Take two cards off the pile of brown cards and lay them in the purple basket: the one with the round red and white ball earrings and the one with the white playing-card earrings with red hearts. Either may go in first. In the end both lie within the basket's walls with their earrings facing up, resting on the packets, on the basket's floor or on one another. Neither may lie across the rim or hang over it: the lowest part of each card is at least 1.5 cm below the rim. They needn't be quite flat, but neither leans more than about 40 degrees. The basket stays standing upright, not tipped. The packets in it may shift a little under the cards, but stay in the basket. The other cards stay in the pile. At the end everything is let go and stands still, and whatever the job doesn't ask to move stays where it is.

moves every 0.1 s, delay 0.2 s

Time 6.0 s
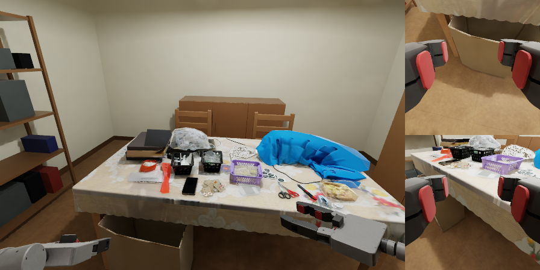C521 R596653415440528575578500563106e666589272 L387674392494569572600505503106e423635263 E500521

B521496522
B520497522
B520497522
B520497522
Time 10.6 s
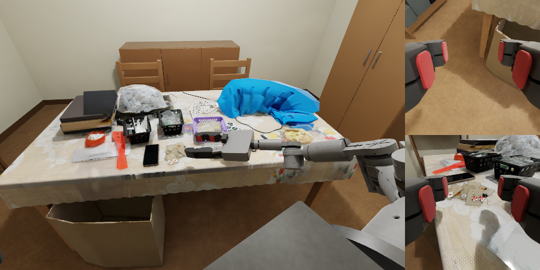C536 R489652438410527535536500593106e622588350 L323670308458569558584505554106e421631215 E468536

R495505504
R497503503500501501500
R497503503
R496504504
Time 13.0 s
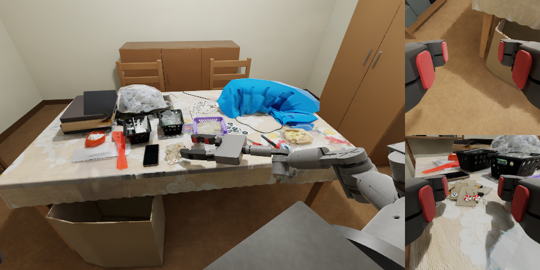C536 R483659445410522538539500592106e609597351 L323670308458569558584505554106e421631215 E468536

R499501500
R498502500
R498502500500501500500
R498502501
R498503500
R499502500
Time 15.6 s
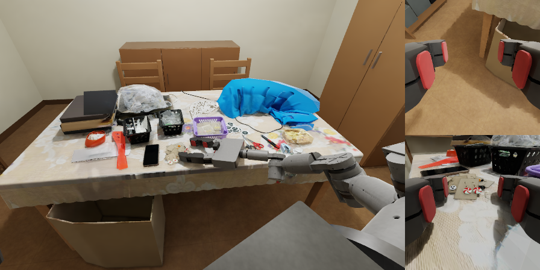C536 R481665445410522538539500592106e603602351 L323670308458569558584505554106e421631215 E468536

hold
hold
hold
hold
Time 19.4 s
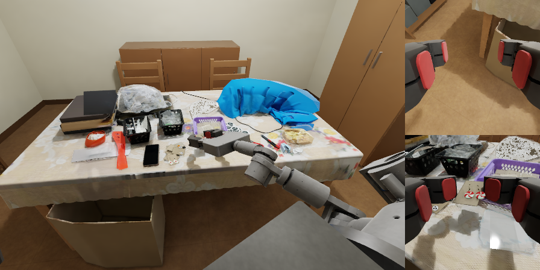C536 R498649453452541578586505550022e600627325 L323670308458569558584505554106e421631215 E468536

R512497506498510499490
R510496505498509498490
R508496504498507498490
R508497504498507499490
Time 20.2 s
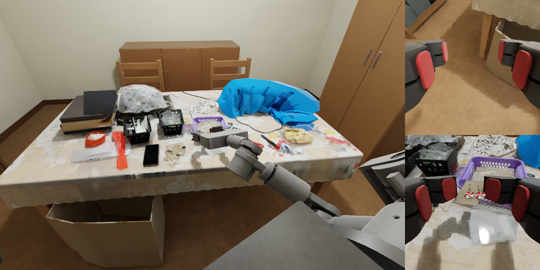C536 R506647458472547584595503530022e586627328 L323670308458569558584505554106e421631215 E468536

R504497502499504500490
R504498502499503500490
R504498503499503499490
R504498503499503499490
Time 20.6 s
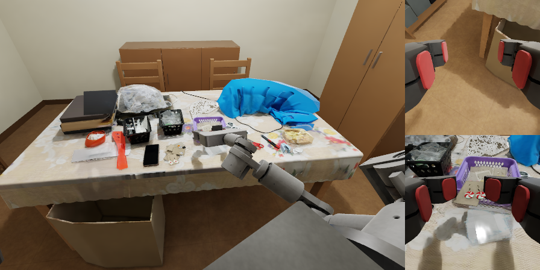C536 R508647458478548585597503524022e582627329 L323670308458569558584505554106e421631215 E468536

R503498502499503500490
R503498501500503500490
R503499501500503499490
R503499501
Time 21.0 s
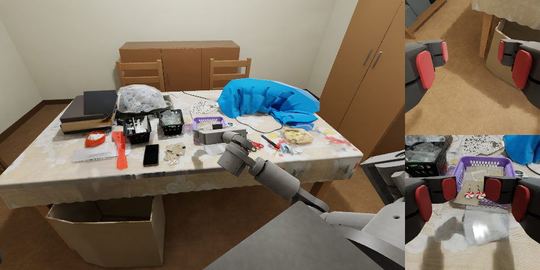C536 R510646459482549585598502520022e579626330 L323670308458569558584505554106e421631215 E468536

R503498502499502500490
R503498502
R502498501499502500490
R503499501499503499490
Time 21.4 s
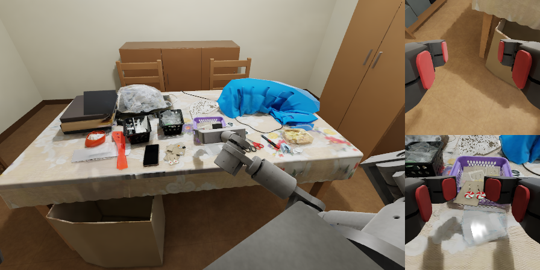C536 R511646460485550585599501517022e576625331 L323670308458569558584505554106e421631215 E468536

R503498502
R503499502500502500490
R503499502500503500490
R501498501
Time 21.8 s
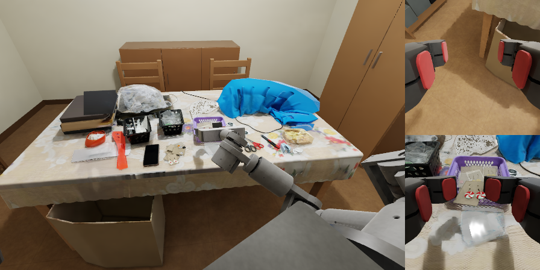C536 R512646461488551585599501514022e574624332 L323670308458569558584505554106e421631215 E468536

hold
hold
hold
hold
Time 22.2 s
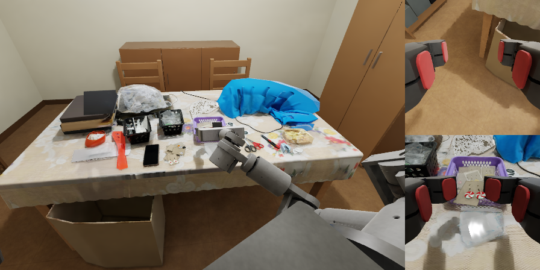C536 R513646461489551585599501512022e573623333 L323670308458569558584505554106e421631215 E468536

R500500506
R499500512
R499500514
R499499514
R499499514
R498499514
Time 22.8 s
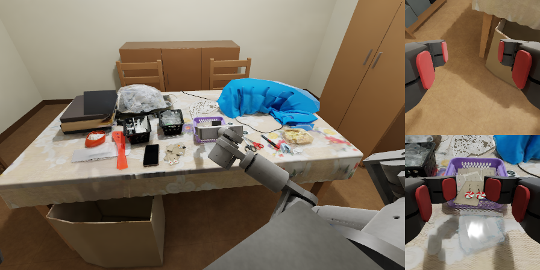C536 R512646466490551585599500512022e572622335 L323670308458569558584505554106e421631215 E468536

R498499515
R498499514
R498499513
R498499514
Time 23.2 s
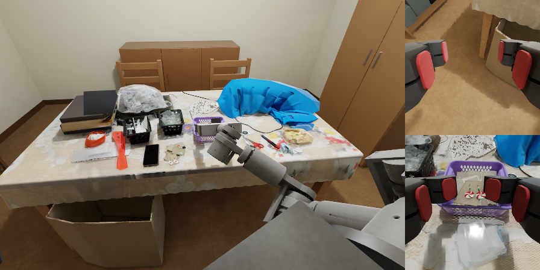C536 R512646472490552585599500512022e571619338 L323670308458569558584505554106e421631215 E468536

R499499514500501500490
R499499514
R498498515
R498499515
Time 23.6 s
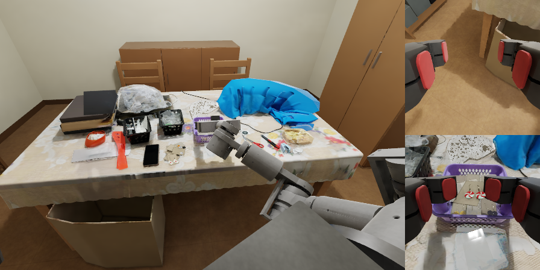C536 R512646478491552585599500510022e569616341 L323670308458569558584505554106e421631215 E468536

R498499514
R498499513
R499500513
R498501514
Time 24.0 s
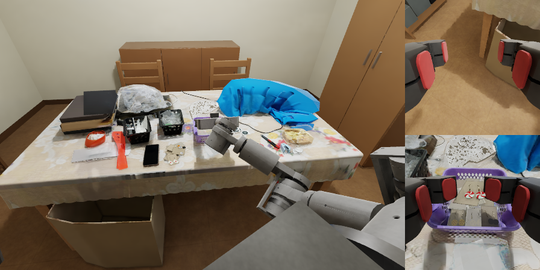C536 R511647484491552585599500510022e568613344 L323670308458569558584505554106e421631215 E468536

R498501514
R498501514
R498501514
R498501514
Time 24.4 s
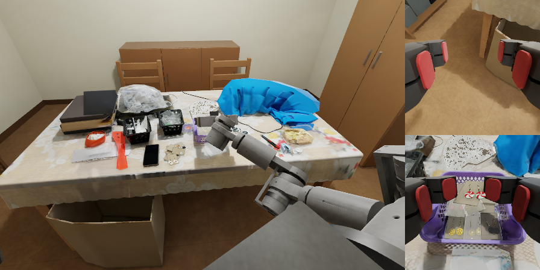C536 R511648490491552585599500510022e566609346 L323670308458569558584505554106e421631215 E468536

R498501512
R498505509
R499509506
R499509505
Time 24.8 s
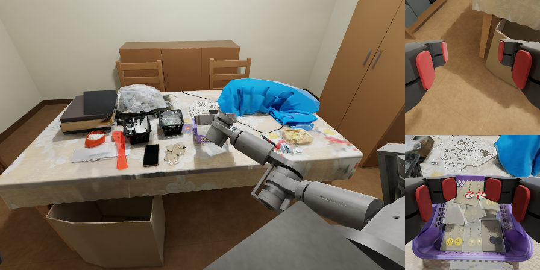C536 R511649495491552585599500510022e564606348 L323670308458569558584505554106e421631215 E468536

R499508504
R499507504
R499504503
R499502501500501500540
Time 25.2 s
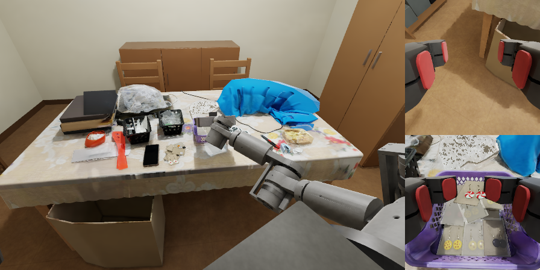C536 R510654496491552585599500510022e563606348 L323670308458569558584505554106e421631215 E468536

R500503500500501500540
R500504500500500500540
R500504500500500500517
R500504500500500500529
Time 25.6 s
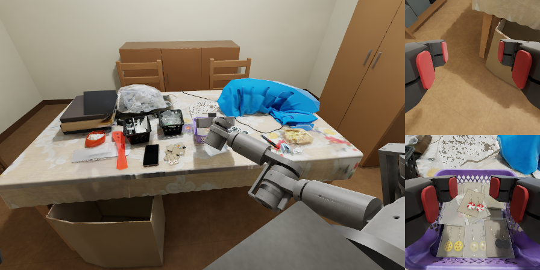C536 R510655497491552585600501510046e562605348 L323670308458569558584505554106e421631215 E468536

R500504500500500500505
R499505500500500500507
R500505500
R500502500500499500506
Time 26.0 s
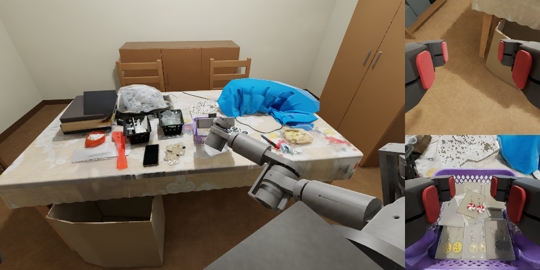C536 R510656497492552585600501509067e562605348 L323670308458569558584505554106e421631215 E468536

R500500500500500500510
R500499500
R499491500500500500511
R500484500500500500509
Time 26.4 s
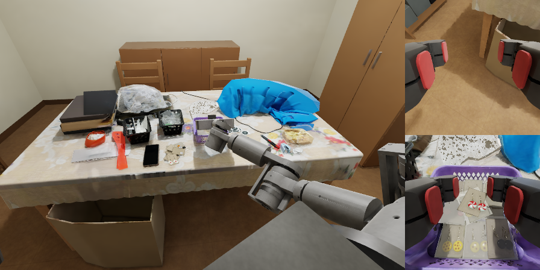C536 R510658497491552585600501510078e562605348 L323670308458569558584505554106e421631215 E468536

R500489500
R500496500500500500511
hold
hold
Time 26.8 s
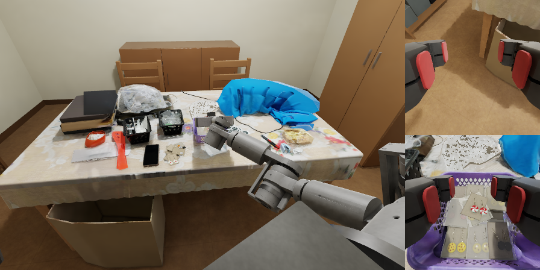C536 R508653497491551585599501510081e561605348 L323670308458569558584505554106e421631215 E468536

R500500500500500500515
hold
hold
R500499500500500500513
